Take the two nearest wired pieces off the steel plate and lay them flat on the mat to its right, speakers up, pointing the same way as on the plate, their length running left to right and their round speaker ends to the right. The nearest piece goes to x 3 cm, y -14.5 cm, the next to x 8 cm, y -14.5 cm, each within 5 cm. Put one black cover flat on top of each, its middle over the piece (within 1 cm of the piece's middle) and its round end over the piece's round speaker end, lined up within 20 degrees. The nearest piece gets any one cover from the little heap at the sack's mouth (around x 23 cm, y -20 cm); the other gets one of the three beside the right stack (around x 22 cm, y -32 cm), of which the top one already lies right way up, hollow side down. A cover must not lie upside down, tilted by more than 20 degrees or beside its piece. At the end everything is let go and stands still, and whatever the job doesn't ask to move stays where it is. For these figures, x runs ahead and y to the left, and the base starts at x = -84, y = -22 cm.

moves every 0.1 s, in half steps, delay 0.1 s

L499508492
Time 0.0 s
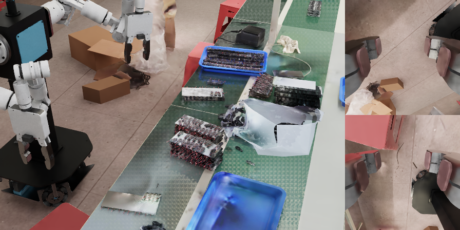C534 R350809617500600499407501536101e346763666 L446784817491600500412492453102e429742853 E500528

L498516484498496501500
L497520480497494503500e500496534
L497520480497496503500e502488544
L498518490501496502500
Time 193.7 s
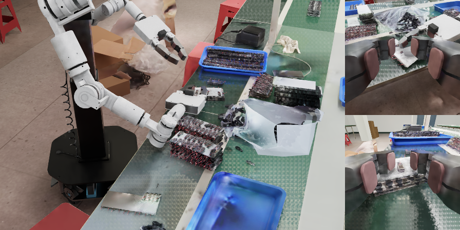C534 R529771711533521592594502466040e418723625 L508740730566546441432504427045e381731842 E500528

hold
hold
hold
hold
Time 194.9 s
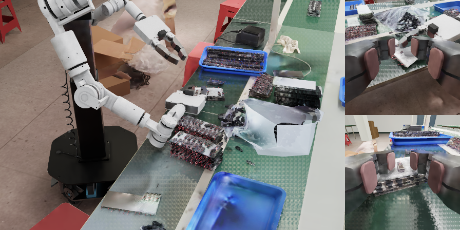C534 R529771711533521592594502466040e418723625 L508740730566546441432504427046e381731842 E500528

hold
hold
hold
hold
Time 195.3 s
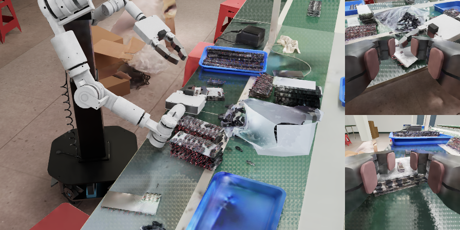C534 R529771711533521592594502466040e418723625 L508740730566546441432504427046e381731842 E500528

hold
hold
hold
hold
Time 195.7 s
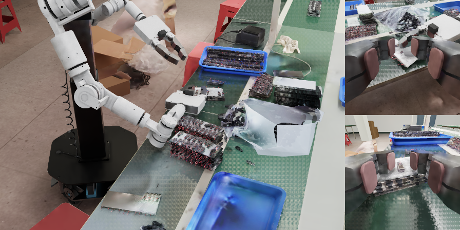C534 R529771711533521592594502466040e418723625 L508740730566546441432504427045e381731842 E500528

hold
hold
hold
hold
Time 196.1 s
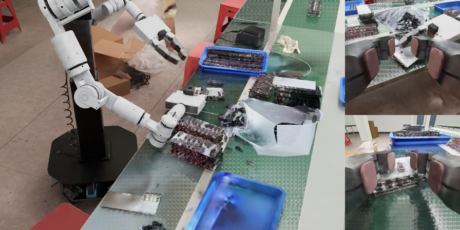C534 R529771711533521592594502466040e418723625 L508740730566546441432504427047e381731842 E500528

hold
hold
hold
hold
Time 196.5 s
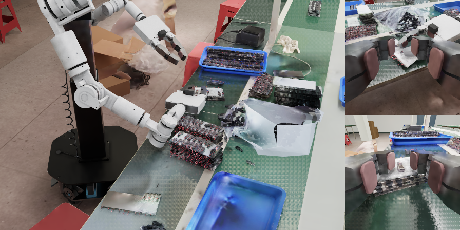C534 R529771711533521592594502466040e418723625 L508740730566546441432504427047e381731842 E500528

hold
hold
hold
hold
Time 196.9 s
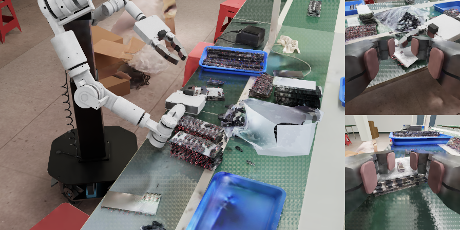C534 R529771711533521592594502466040e418723625 L508740730566546441432504427047e381731842 E500528

hold
hold
hold
hold
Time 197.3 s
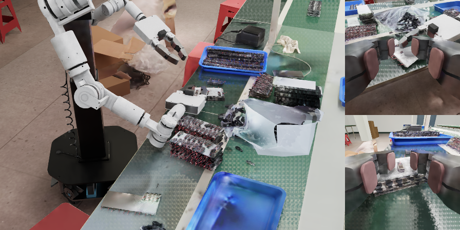C534 R529771711533521592594502466040e418723625 L508740730566546441432504427048e381731842 E500528

hold
hold
hold
hold
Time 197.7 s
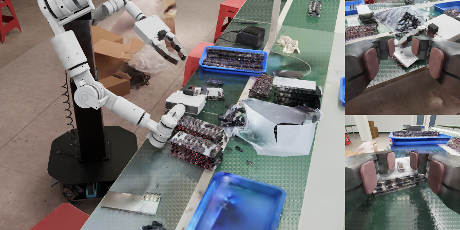C534 R529771711533521592594502466040e418723625 L508740730566546441432504427048e381731842 E500528

hold
hold
hold
hold
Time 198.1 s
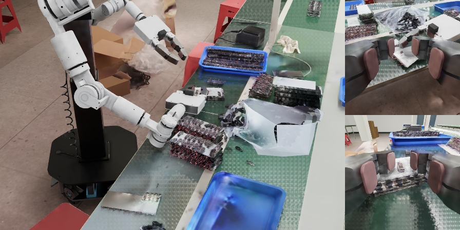C534 R529771711533521592594502466040e418723625 L508740730566546441432504427048e381731842 E500528

hold
hold
hold
hold
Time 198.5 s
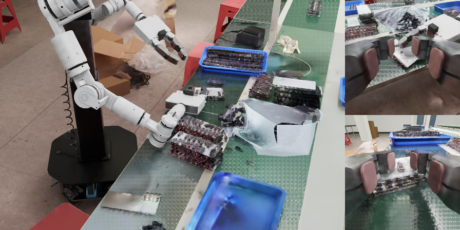C534 R529771711533521592594502466040e418723625 L508740730566546441432504427048e381731842 E500528

hold
hold
hold
hold
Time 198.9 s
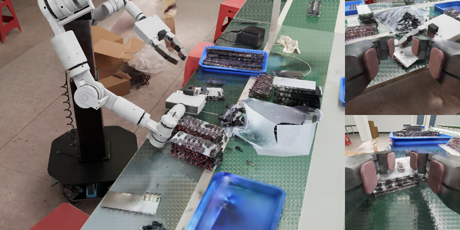C534 R529771711533521592594502466040e418723625 L508740730566546441432504427047e381731842 E500528

R499494496
R497490490
R497494490
R497498492
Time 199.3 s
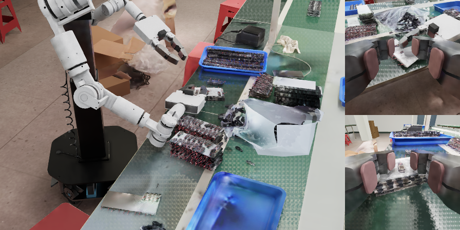C534 R529770711532522592594502466040e417724625 L508740730566546441432504427047e381731842 E500528

R497498496
R497500496
R497500496
hold
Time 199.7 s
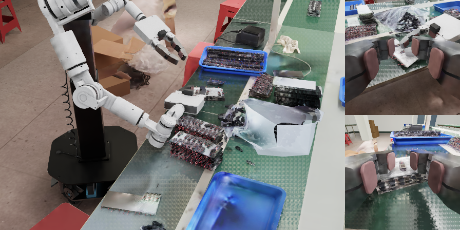C534 R528770710532522592594502467040e416724624 L508740730566546441432504427047e381731842 E500528

R500500500
R500502502
R500504502
R502502502
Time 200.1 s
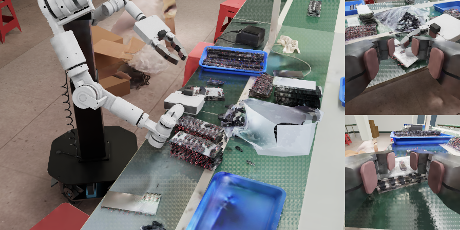C534 R528771710532522592594502467040e416724624 L508740730566546441432504427048e381731842 E500528

R502504502
R502504502
R500504502
R500502502500502500480
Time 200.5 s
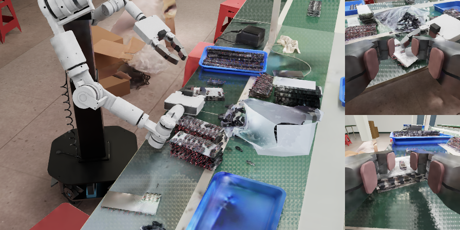C534 R528771709533521592594502466041e416724624 L508740730566546441432504427046e381731842 E500528

R500500502500502500480
hold
hold
hold
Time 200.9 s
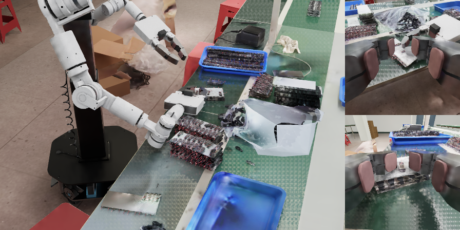C534 R528771710533521592594502465020e416724624 L508740730566546441432504427046e381731842 E500528

hold
hold
hold
hold
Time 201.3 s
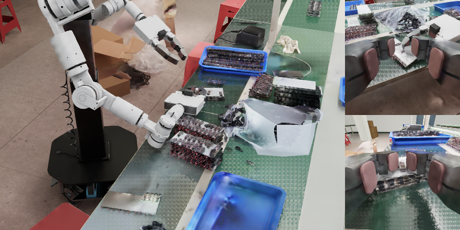C534 R528771710533521592594502465020e416724624 L508740730566546441432504427046e381731842 E500528

hold
hold
hold
hold
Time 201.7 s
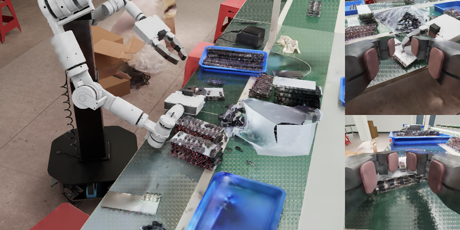C534 R528771710533521592594502465020e416724624 L508740730566546441432504427045e381731842 E500528

hold
hold
hold
hold
